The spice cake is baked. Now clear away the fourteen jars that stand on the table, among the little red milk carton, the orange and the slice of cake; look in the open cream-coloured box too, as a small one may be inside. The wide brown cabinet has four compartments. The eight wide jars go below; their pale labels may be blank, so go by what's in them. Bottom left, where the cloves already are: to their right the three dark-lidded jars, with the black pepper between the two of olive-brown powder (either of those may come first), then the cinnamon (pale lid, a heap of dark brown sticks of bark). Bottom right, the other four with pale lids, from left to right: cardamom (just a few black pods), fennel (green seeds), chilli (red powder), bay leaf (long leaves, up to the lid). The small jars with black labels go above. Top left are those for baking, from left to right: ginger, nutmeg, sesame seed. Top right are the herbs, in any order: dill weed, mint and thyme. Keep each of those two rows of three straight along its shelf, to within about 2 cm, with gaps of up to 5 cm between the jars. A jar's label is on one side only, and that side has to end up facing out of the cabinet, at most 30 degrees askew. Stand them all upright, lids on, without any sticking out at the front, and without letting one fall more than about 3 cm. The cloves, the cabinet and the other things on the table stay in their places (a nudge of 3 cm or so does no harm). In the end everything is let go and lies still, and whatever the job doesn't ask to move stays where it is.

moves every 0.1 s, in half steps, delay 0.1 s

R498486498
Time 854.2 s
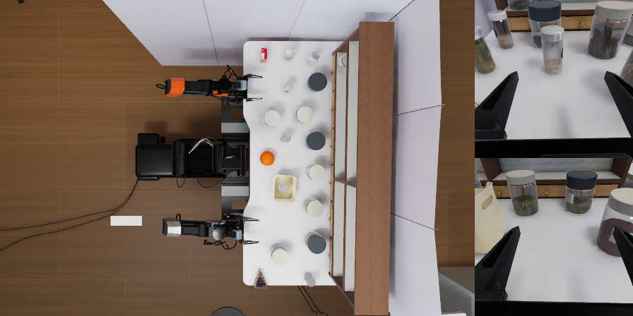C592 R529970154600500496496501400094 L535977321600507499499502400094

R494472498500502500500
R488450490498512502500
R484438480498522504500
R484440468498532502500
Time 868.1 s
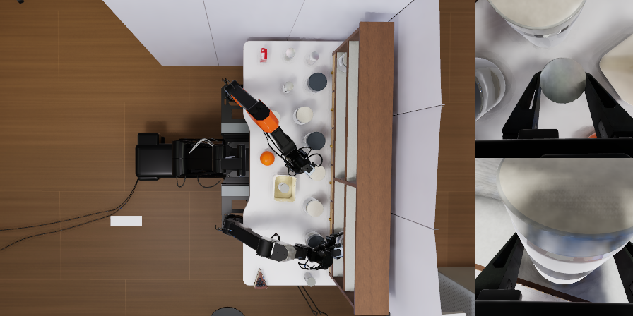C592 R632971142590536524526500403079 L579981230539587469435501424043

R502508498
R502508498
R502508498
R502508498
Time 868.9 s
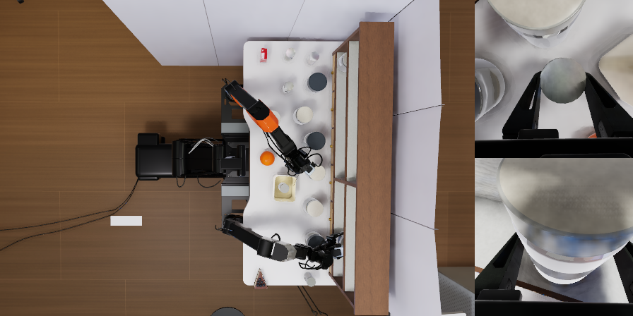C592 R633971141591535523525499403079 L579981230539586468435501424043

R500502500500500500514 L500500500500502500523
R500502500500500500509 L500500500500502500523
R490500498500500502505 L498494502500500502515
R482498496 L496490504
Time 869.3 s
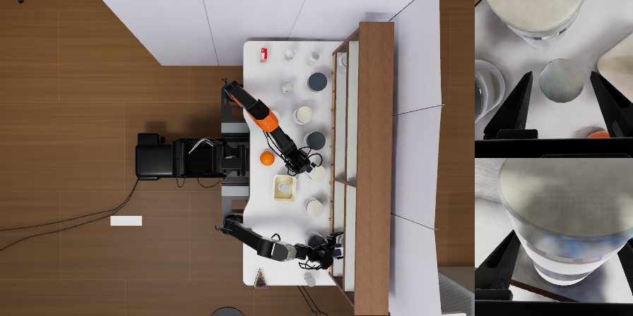C592 R633971141591535523525499403088 L579980229539586467435501424064

R462492490 L494476506500500500500
R448482484 L492466508500498498500
R434474484498496502500 L490470508494496492500
R428468488498492504500 L490480506490494488500
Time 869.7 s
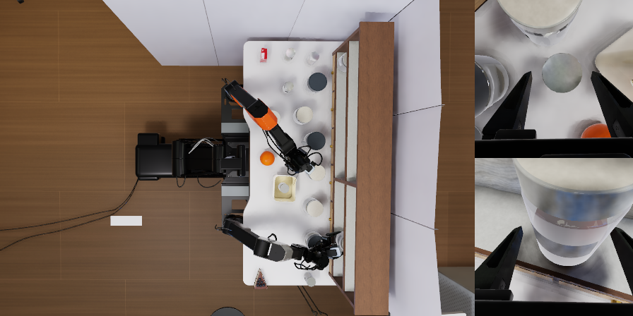C592 R626971141589537525527500404088 L578975231540585467436500424065

R432468504496482510500 L484492508490492486500
R440472518492476514500 L484498508490490484500
R450474530492472514500 L482500508488492482500
R456474536492470514500 L480502508486492480500
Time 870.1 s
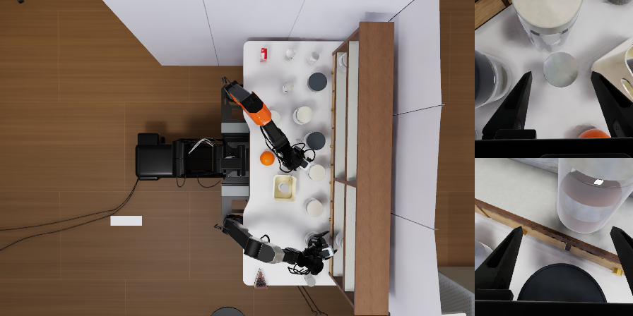C592 R612969145579549538543500410088 L577972231554575461442501419065

R462480540490468514500 L480504510486492480500
R466482544490466512500 L480506508488494480500
R466484548492466512505 L482506508488494480500
R468488552492464512505 L482506508488494480500
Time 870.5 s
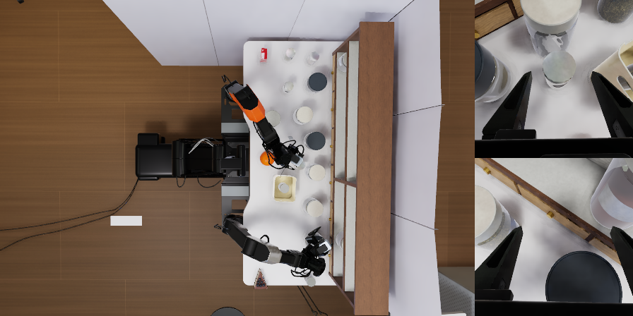C592 R604966153564559549562498422089 L574971233567560458447500415065

R470492550492464512500 L482506508490494480500
R472496548492464510500 L482506508490494480500
R474498544494466508500 L482508506490494480500
R478500540496470508500 L482508506490496482500
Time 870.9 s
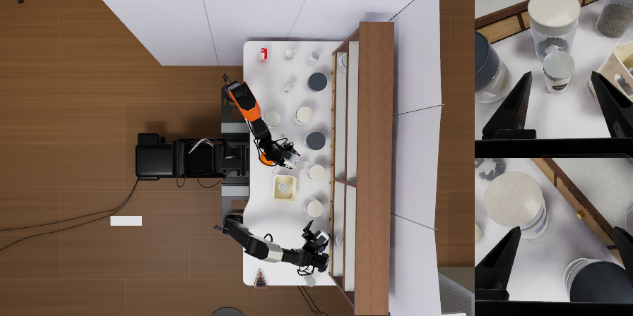C592 R598964161548566558578497438092 L572970234577547457451500413065

R488502524498482506500 L486510504496498490500
R490500522498484504500 L488506506496498490500
R486500522498482502500 L490502504494496486500
R490500518500488502500 L490508504496498490500
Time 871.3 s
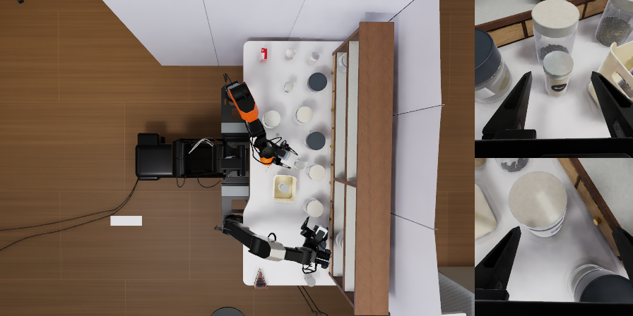C592 R595964167536569562587498451092 L569969235583534457454499411065

R492500514500488502500 L490510502498500490500
R492500514500488502500 L492508504498498488500
R494500514500490502500 L490512502498498490500
R492500514500488502500 L492512502498498492500
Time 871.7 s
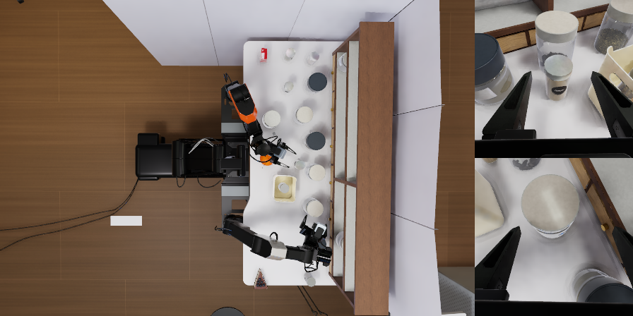C592 R593964169531570564590499457092 L568969236586525457455499410065

R492500514500488502500 L492510502498498492500
R496500512500492502500 L494510502500498494500
R496500510500494500500 L496512500
R494500508500492500500 L498510500502500498500
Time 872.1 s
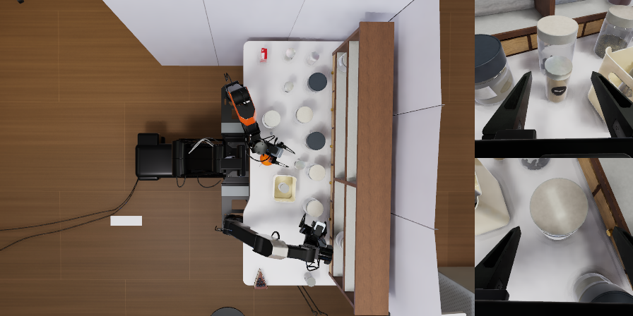C592 R592963171527571565592499462092 L567969236588521457457498410065

R496502506 L498508500
R500502502 L498510500
L500506500
hold
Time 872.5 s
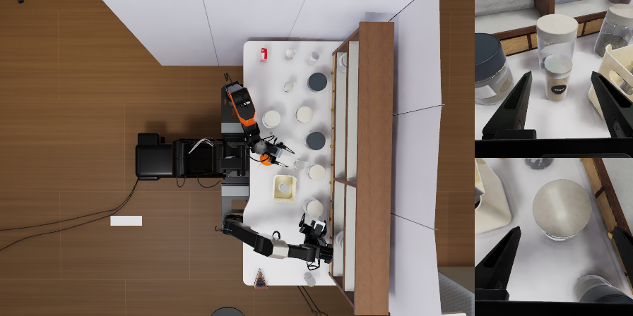C592 R592964172526571565593499464092 L567969236588520457457499410065

hold
hold
hold
hold
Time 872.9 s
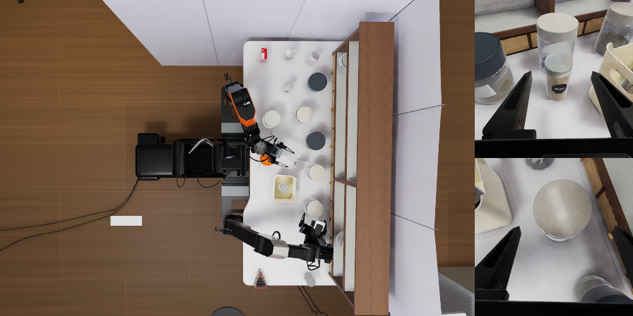C592 R592964172525571566594499465092 L567970236588520457457499410065

R502512512 L514512492
R506526524 L530522484
R504538538 L546534480
R506540542 L554534476502498500500
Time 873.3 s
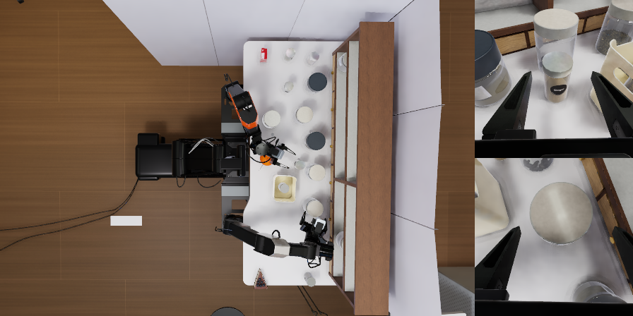C592 R594968175525570566593500464092 L571974233588521457456500410065

R504536536 L550530478
R504532530 L542524480
R502520520 L530512488
R500510512 L520506492
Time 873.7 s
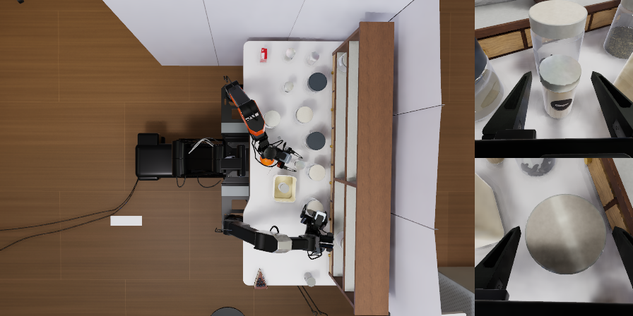C592 R595975182525570567594500465092 L579980230588522458457501410065

R500504504498500500494 L510500496498500500486
R500502500500502500494 L504498498498500500486
R500500500500502500474 L504494498498500500469
R498500500498500500476 L504494498498500500475
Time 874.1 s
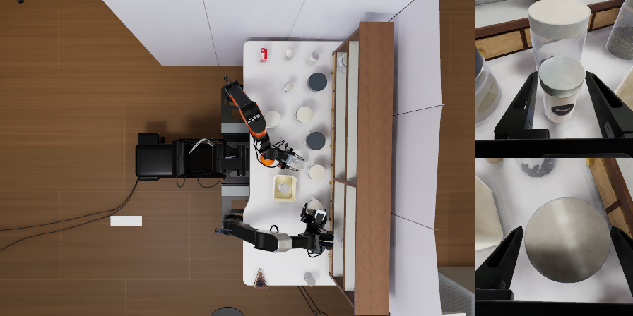C592 R595975182525570567594500465082 L579980230588522458457501410048

R498484500498500500487 L502488498498500500485
R500470500500500500488 L502480498498500500486
R502462500500506498488 L502464502498500500486
R506460498500512496490 L502446502
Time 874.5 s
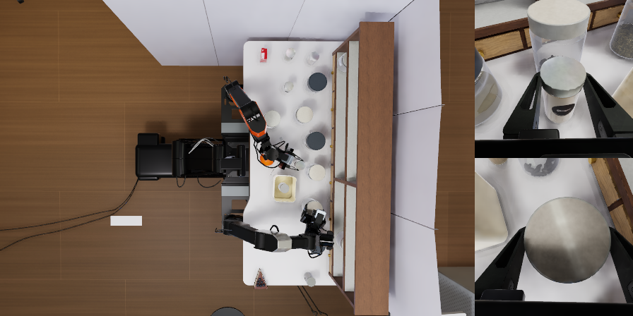C592 R594973182524571566593502464077 L580980229588523458457502410043

R502468498500516496490 L504440506494498498490
R502474498500516494490 L504452508494498496490
R500480500500514494490 L502466510
R498486500498512496490 L502472508
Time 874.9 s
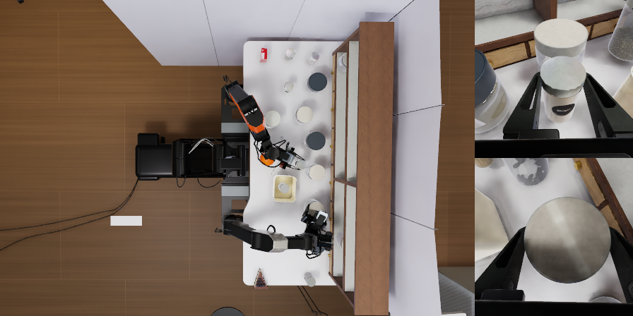C592 R595969181532571563588501453077 L580972231588522458457501410043

R498486500498510496490 L502474508
R498486500500506496490 L502476506
R500486498500514496490 L502478506498498500490
R502488496500524498490 L504476506
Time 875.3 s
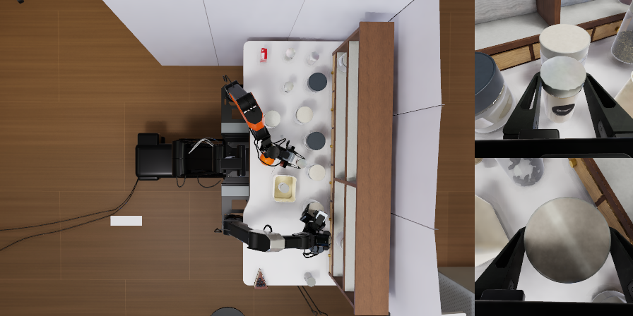C592 R596968180537571559584502445077 L580970232588523459457502410043

R500484498500520496490 L504474504
R496484500500514494490 L502480502
R498486500500512494490 L502486500
R498488502500506496490 L500488500
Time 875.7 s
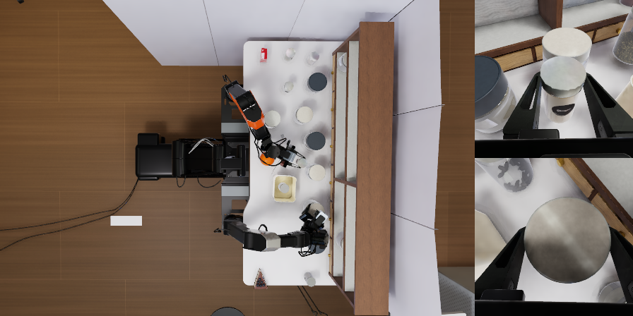C592 R596968180544572555577502436077 L580968233588523459458502409043

R500488502 L500488500
R502490500 L500488500
R502492500 L502490500
R500492500 L502494500
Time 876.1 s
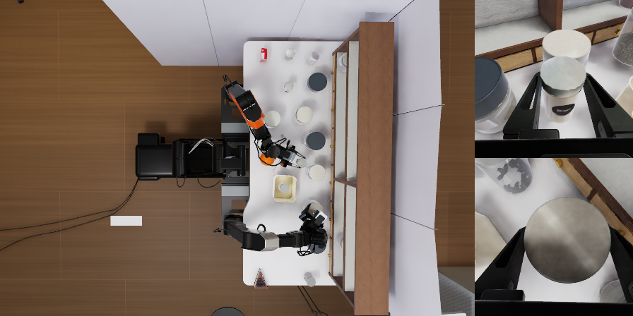C592 R595967180545571554576501435077 L580967233589522459458501409043

R500494500
R500496500
hold
hold
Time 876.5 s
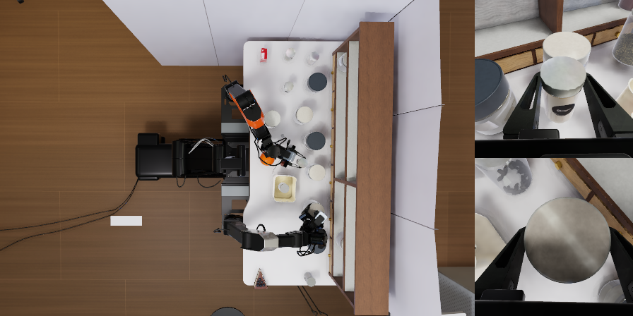C592 R595967180546571554576501435077 L580967233589522459458501409043

hold
R500500500500504500490 L502488508500498500490
R502500500500506500490 L502474514498496498490
R500498500498510498490 L506450526498494498490
R500498498498514500490 L510438536498492498490
R498496500500512500490 L510438536498492498490
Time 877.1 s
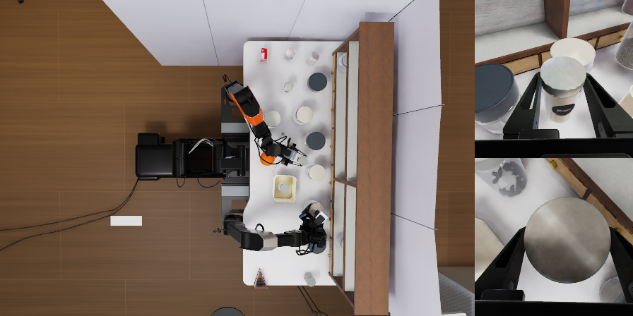C592 R596967179549571550572500430077 L581961236590522462460501408043

R500498498500514498490 L512442538498494498490
R500498496500518498490 L514444542500494500490
R498498498500518498490 L514444542498492500490
R500496498500520498490 L514444544498492498490
